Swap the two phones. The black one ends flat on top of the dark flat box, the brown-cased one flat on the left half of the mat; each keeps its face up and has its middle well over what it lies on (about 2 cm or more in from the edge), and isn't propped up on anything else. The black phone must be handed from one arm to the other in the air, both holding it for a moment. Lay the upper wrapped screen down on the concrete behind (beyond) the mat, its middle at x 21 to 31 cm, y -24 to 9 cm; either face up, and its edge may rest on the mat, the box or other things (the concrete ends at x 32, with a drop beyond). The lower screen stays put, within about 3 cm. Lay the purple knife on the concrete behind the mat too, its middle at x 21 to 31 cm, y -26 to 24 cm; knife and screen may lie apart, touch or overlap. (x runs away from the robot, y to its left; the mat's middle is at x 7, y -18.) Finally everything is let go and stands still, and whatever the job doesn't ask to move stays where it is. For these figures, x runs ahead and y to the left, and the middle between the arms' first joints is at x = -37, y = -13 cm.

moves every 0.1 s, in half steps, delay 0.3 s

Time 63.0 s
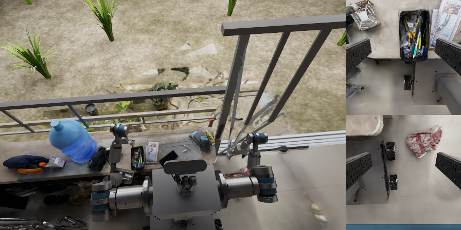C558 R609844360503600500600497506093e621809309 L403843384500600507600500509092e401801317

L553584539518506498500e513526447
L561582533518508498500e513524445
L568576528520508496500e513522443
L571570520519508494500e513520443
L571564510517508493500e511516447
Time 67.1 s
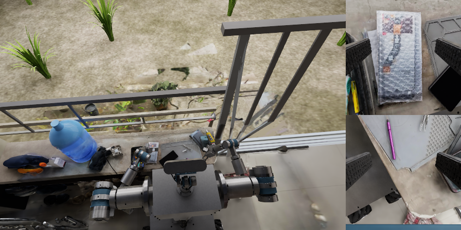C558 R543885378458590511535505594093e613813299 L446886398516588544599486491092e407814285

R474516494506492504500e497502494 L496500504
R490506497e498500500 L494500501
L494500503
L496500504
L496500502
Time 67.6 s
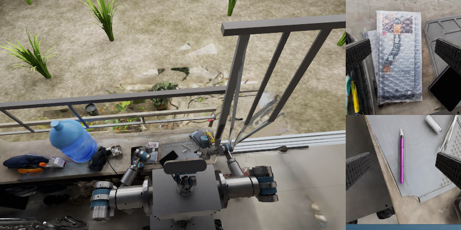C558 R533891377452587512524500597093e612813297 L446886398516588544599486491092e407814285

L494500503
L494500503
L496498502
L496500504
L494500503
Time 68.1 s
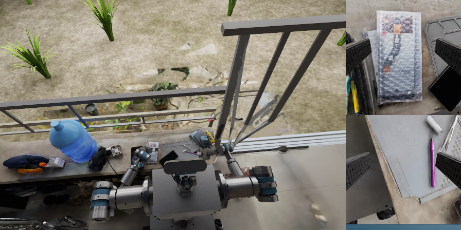C558 R533891376452587512524500597093e612813297 L446886398516588544599486491092e407814285

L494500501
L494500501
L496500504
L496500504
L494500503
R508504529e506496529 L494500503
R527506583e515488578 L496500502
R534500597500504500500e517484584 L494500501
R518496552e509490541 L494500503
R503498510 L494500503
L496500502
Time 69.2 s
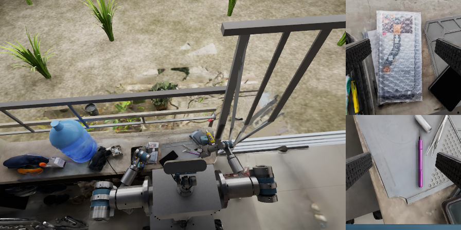C558 R536892386452587512525500597093e613812304 L446886398516588544599486491092e407814285

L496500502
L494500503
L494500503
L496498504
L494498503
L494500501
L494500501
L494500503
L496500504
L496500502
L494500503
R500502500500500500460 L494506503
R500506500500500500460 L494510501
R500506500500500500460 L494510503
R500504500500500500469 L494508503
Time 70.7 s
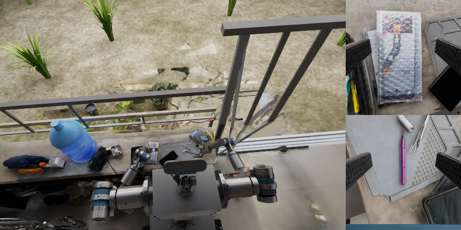C558 R537892391452587513526500597087e615811309 L446886398516588544599486491092e407814285

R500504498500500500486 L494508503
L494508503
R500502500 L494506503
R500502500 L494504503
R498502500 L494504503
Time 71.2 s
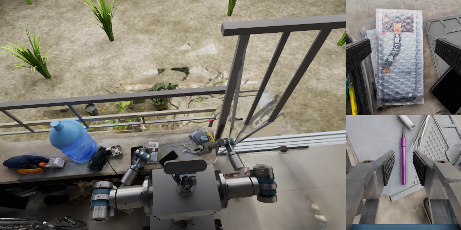C558 R538893391452587513526500597030e614811309 L446888399516588544599486491092e407814285

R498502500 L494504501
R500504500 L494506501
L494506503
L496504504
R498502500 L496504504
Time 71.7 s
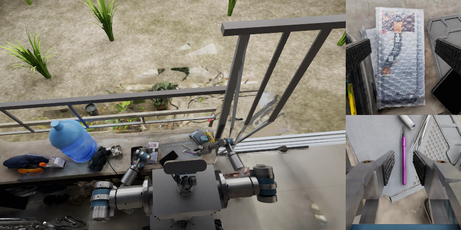C558 R537893390452587513526500597030e614811309 L446890399516588544599486491092e407814285

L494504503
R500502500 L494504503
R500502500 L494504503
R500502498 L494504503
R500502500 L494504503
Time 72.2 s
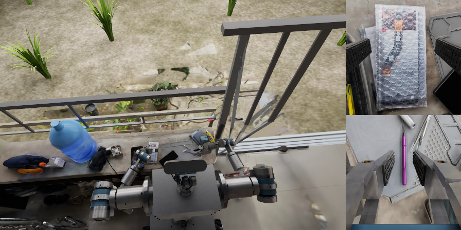C558 R537894390452587513526500597030e614811309 L446891399516588544599486491092e407814285

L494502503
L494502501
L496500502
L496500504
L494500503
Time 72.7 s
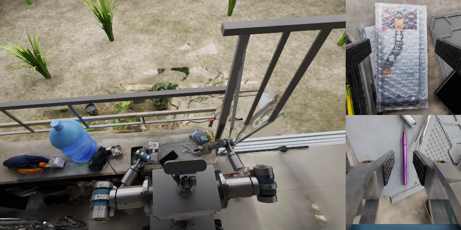C558 R537895390452587512526501597030e614811309 L445892399516588544599486491092e407814285

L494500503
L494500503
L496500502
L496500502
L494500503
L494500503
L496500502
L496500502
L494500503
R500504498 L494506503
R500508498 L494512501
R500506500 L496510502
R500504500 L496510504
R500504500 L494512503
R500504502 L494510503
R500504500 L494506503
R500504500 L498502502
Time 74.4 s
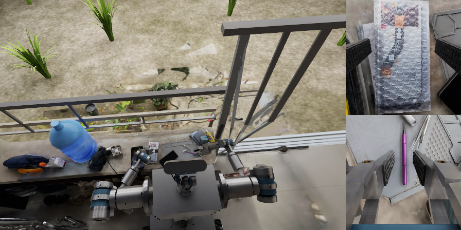C558 R537896390452587513526500597030e614811309 L445895399516588544599486491092e407814285

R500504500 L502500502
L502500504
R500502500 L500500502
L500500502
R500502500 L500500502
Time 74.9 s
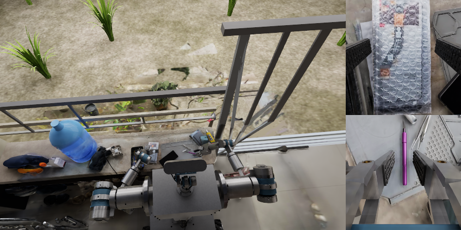C558 R537897390452587513526500597030e614811309 L446896399516588544599486492092e408814285

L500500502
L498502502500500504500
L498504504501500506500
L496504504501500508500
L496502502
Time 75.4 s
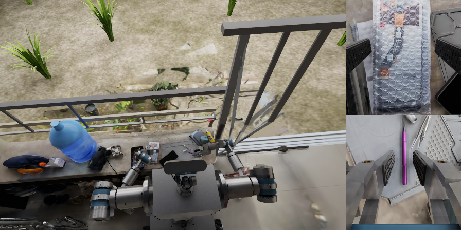C558 R537897390452587513526500597030e614811309 L447896399516588544599487491092e409814285

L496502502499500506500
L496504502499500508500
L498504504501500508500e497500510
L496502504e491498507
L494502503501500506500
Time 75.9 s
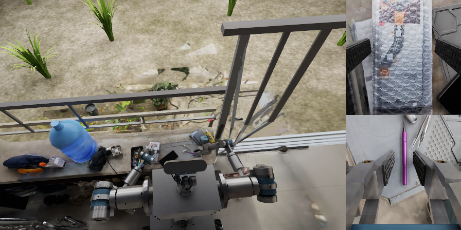C558 R537897390452587513526500597030e614811309 L448897399511589544599492491092e411814285

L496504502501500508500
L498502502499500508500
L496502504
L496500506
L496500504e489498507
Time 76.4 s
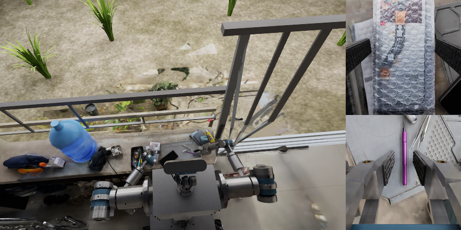C558 R537897390452587513526500597030e614811309 L448898399507589545600497491092e412814286

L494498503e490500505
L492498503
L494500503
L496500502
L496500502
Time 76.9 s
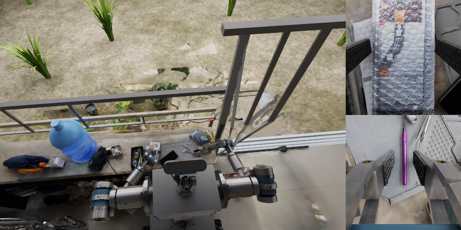C558 R537897390452587513526500597030e614811309 L449898399506589545600498491092e412814287

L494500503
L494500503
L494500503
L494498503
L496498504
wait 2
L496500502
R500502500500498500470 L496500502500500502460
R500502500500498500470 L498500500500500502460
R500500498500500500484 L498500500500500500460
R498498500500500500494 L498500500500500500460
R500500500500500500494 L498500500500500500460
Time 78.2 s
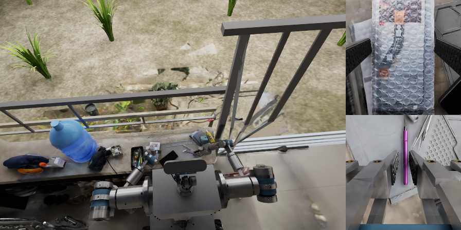C558 R537898390452587512525501597006e614811309 L448898399505589545600499491091e412814287

R500500500500500500494
R500490500 L502490500
R500480500 L506480501
R500476500 L504478500
R500474500 L500478500
R502472502 L500478500
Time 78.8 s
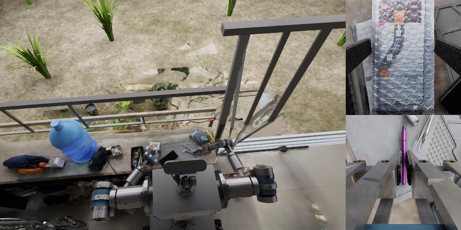C558 R537896390451587512525500597006e614811309 L448897399505589545600499491091e412814287

R502472500 L502478500
R500484500 L500486502e487498509
R500484500 L500486502e485498509
R500474500 L500480500
R500472502 L500478500
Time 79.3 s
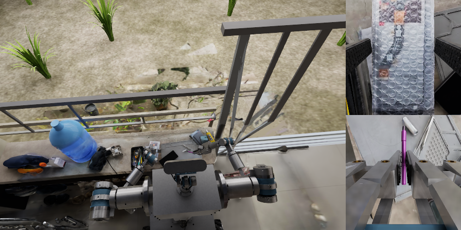C558 R536889389451586512524501597006e615811309 L449892399505589545600499491091e412814288

R500474502 L500478500
R502482500 L500486500
R502494500 L500496502
hold
hold
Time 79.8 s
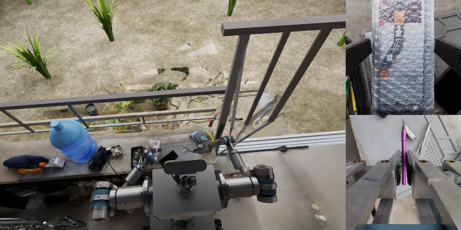C558 R536883389451586511524501597007e616811310 L449887398505589545600499491091e411814289

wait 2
L504502504e504500502
L517508513e507498517
L532514527500498498490e509492535
L543516540e512488551
L548520550498496498490e517482566
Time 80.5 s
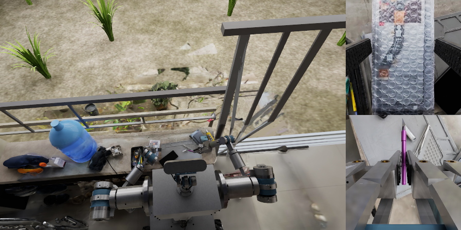C558 R536883389451586512524501597007e616811310 L450887399505589544600499491091e411813291

L547520558498496498490e520476576
L545516562500496498490e519470578
L537514565500492498490e521464578
L524510566500492500490e523458578
L513506565502492502490e522456574
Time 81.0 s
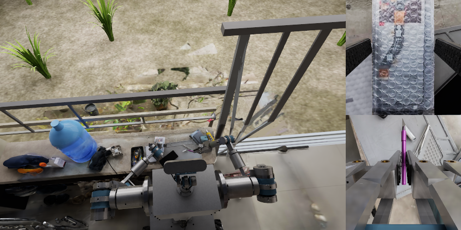C558 R536883389451586512524501597007e616811310 L461893411505590543600497495091e415809306

L503500562502490504490e520454568
L493494556502490504490e519456558
L490492549504492502490e514464543
L489492537504494502490e511472533
L492494521e506482519
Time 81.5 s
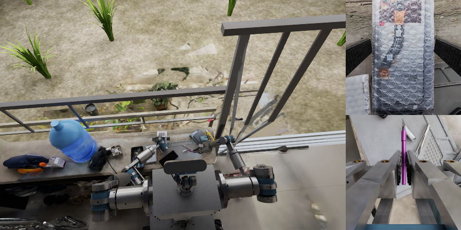C558 R536883389451586512524501597007e616811310 L465896427500590544600499504091e421798325

L497496510e505492508
hold
hold
hold
hold
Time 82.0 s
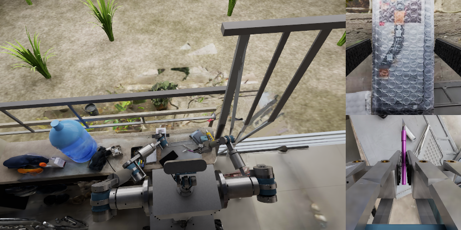C558 R536883389451586512524501597007e615811311 L463894434497589545600500507091e423793331

R495502510500504500494e494500503
R483510535498512500494e478498518
R467518563498522502494e461496537
R450522588498530502494e446492550
R439526599498532502494e431484560
R433524603500534500494e424476564
R431520599500534500494e420470563
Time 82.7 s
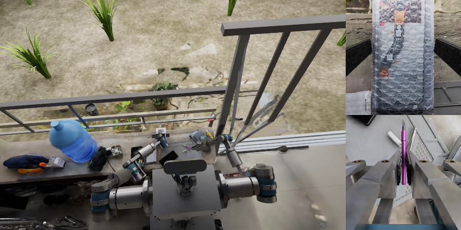C558 R532886400453587517537503593007e610810316 L463894434497589545600500507091e423793331

R432514589502528498494e421464560
R437506575504524498494e427462552
R449500562504518498494e440464541
R462500543504512498494e453470532
R476496526504506498494e472482518
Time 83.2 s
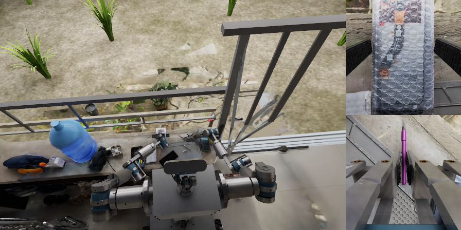C558 R515893425461587530565503576007e591803331 L463894434497589545600500507091e423793331

R491498509e489492509
hold
hold
hold
hold
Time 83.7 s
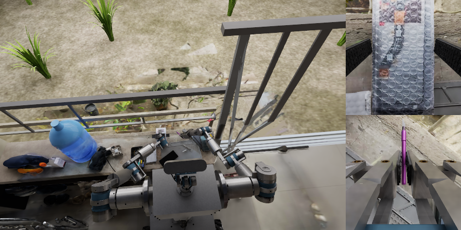C558 R509893433464587535571500571007e582798337 L463894434497589545600500507091e423793331

R500504502 L500510500
R500510500 L500518500
R500512500 L500518498
R500510500 L500516500
R500508500 L500514500
R500508500 L500510500
R498508500 L500510500e503490510
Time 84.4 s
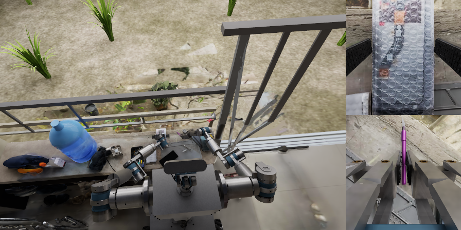C558 R509895433465587535571500570007e581798337 L463898433497589545600500507091e424792332

R500508500 L500510500e505490510
R500508500 L500508502
R500504500500500500516 L500506502500498500514
R500500500500500500516 L500506500
R500500502500500500513 L500506500
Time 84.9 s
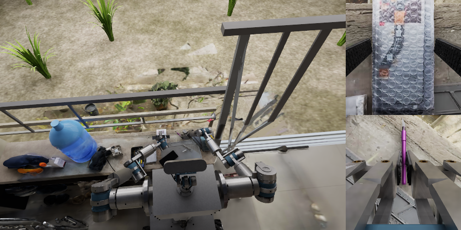C558 R509897433465587535571500570006e581797337 L464901434497589545600499507091e425791333

L500504500
R500496500
R500494500
R500496500 L500502500
R500496500
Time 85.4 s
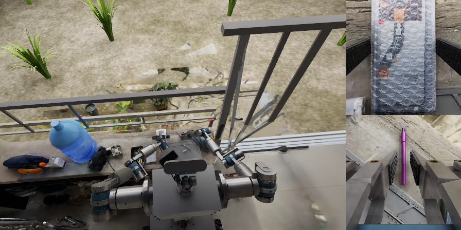C558 R509897433465587535571500570020e580797338 L463902434497589545600500508092e426790333

R500494500
R500494500
R500496500 L500502500
R500496498
R500496500
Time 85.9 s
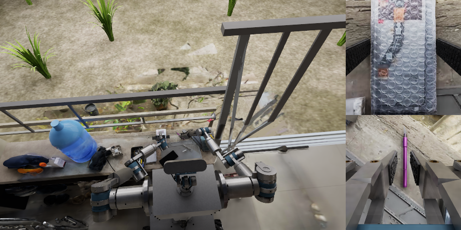C558 R508895434464586535571500571020e581797338 L463902434497589545600500508092e426790333

R500496500
R500496500
R502496500
R500496500 L500502500
R500498500
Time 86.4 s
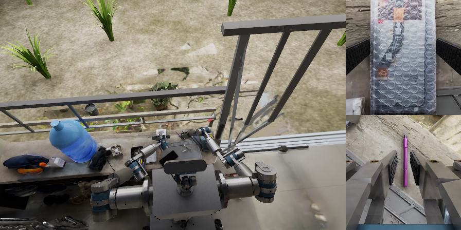C558 R508894434464586535571500571020e581797337 L463903434497589545600500508093e427790333

hold
hold
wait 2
R500490500500500500540 L500488500
R500482500500500500540 L502476500
R500480500500500500540 L500474500
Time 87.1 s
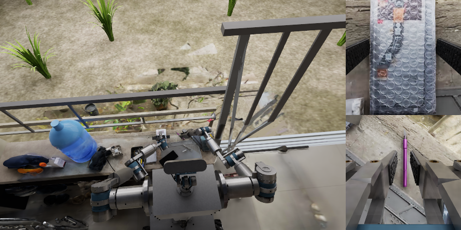C558 R508893434464586535571500571020e581797337 L463903434497589545600499509094e427790333

R500490498500500500540 L498484500
R502490500500500500529 L498484500
R502484500500500500514 L500476498
R500482500 L500474498
R500488500 L498486498
